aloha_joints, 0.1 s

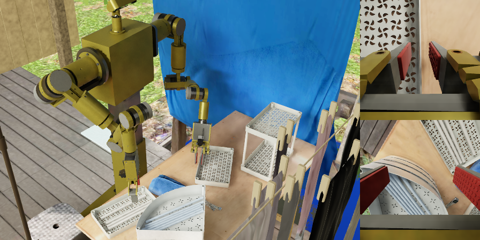R joints -51 110 -86 108 -29 -142 -49, 418 -424 255, 3 2 -100, -56 83 0, 83. L joints -90 -92 139 -107 -6 85 18, 381 110 28, 17 -39 -91, -92 -39 0, 25. Camera 1217 -1297 1401, -46 68 -56, 83 56 0
[-1.568, -1.605, 2.426, -1.872, -0.108, 1.477, 0.308, 0.30, -0.895, 1.924, -1.496, 1.892, -0.505, -2.484, -0.850, 1.00]

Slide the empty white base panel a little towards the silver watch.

[-1.565, -1.600, 2.425, -1.867, -0.110, 1.467, 0.310, 0.30, -0.900, 1.925, -1.506, 1.896, -0.505, -2.484, -0.695, 1.00]
